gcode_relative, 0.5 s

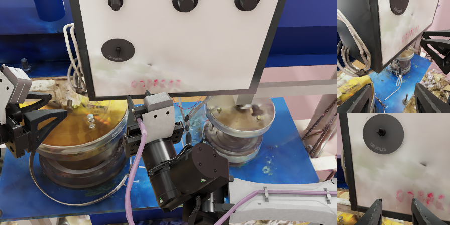R 187 14 509, 92 30 23, 31 -95 2, 29. L 159 163 522, 63 -75 -22, -77 -64 1, 45. Camera -248 2 970, 66 -6 -75, -5 -100 5

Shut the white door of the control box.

M2
